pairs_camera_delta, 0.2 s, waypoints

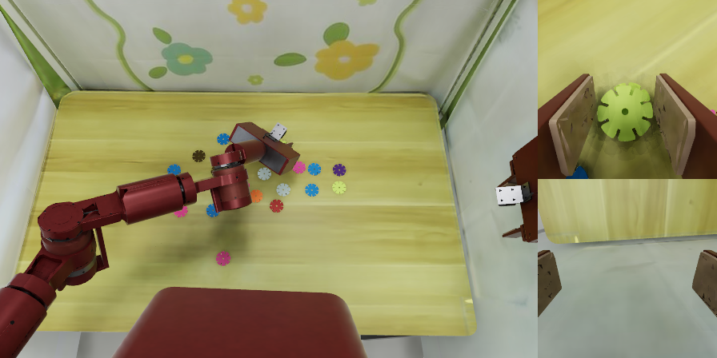R 404 53 692, 1 36 93, 6 -93 36, 74. L 32 -89 1005, 39 -18 90, 80 56 -23, 32. Camera 930, 0 -38 -93

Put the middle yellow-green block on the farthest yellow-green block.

R: position x=-1 y=+2 z=+0 | L: position x=+8 y=-1 z=+11 rotation rx=-0.7 ry=+0.5 rz=+0.2 grip=-7
